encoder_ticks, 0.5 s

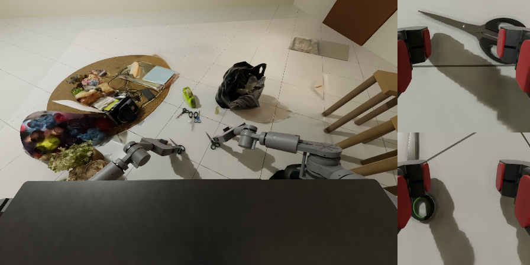R joints 143 -84 -7 52 39 -40 -140, 684 -183 40, 44 15 -88, 49 -86 11, 106. L joints -89 -89 128 -87 7 56 -13, 597 214 28, 44 -23 -87, -49 -87 -2, 106. Torso joints 31. Base. Camera 139 2 955, 53 0 -85, -1 -100 0
3672,1092,1972,2638,2490,1591,455,106,1035,1033,3507,1057,2123,2690,1895,106,31,0,0,2048

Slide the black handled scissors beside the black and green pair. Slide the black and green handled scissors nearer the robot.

3734,1246,2037,2838,2539,1499,393,106,970,964,3552,1166,2124,2680,1908,106,31,0,0,2049
